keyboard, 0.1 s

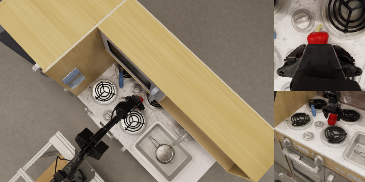R -4 1172 166, 15 97 21, 83 0 -56, 50. Camera 1285, 0 98 19, 100 0 0

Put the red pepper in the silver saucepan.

> f3 w1
